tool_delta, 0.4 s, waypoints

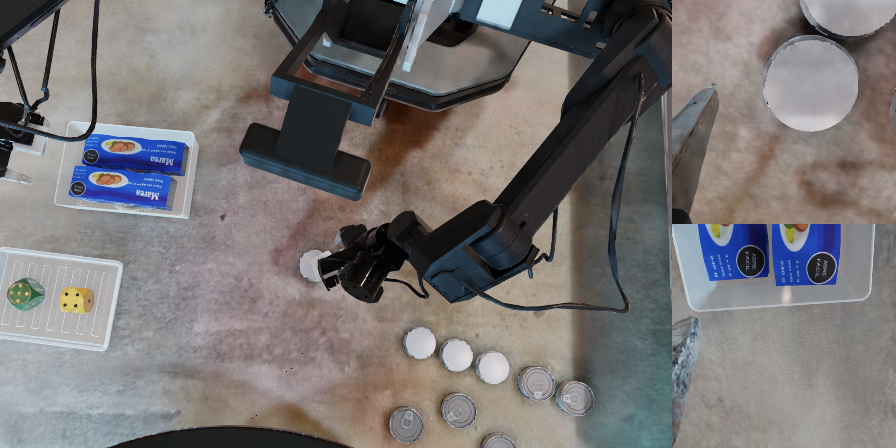R -525 939 290, 30 95 -4, -16 0 -99, 93. L 25 1073 107, -31 94 -13, -37 0 93, 88. Camera 1144, 0 99 17, 100 0 0

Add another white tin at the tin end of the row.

R500500500500500500501 L493507542500501500501
